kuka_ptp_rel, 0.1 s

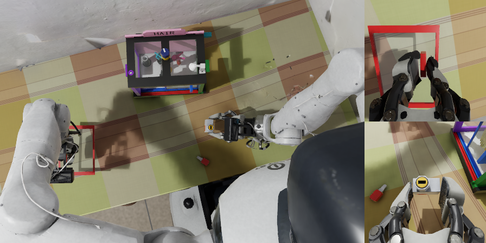R joints 2 -86 -73 -104 12 25 -55, 265 68 74, 28 90 -34, 96 -29 3, 45. L joints -23 -32 63 -79 166 2 66, 280 543 104, -39 21 -90, 22 97 13, 10. Camera 209 171 1185, 8 -1 -100, -25 -97 -1

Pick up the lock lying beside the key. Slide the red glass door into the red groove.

R: PTP_REL {A1 -2.04, A2 1.40, A3 1.51, A4 1.07, A5 0.77, A6 1.06, A7 -2.38}
R: GRIP(0.0)
L: PTP_REL {A1 -4.07, A2 2.02, A3 0.18, A4 -6.37, A5 1.74, A6 -5.41, A7 -1.08}
L: GRIP(0.0)
